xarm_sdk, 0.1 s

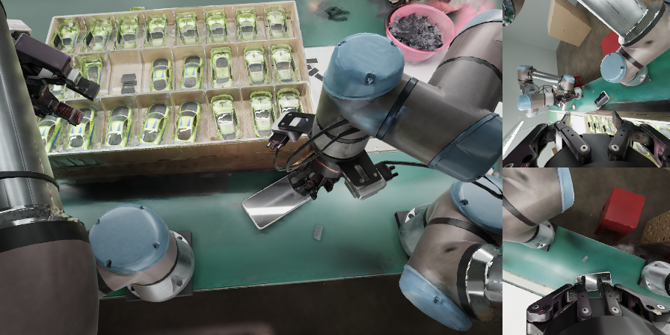R 62 -28 201, 0 0 -100, -34 94 0, 27. L 143 320 378, -23 -75 -62, 18 59 -79, 87. Camera -196 112 788, 47 -3 -88, -9 -100 -1
right.set_servo_cartesian([62.4, -27.7, 201.3, 179.8, 0.3, -160.0])
right.set_gripper_position(263)
left.set_servo_cartesian([143.4, 320.4, 377.9, -128.0, 0.0, 163.2])
left.set_gripper_position(845)

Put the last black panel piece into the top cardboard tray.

right.set_servo_cartesian([42.0, -50.7, 175.9, 179.8, 0.3, -164.6])
right.set_gripper_position(266)
left.set_servo_cartesian([143.4, 320.5, 377.8, -128.0, 0.0, 163.2])
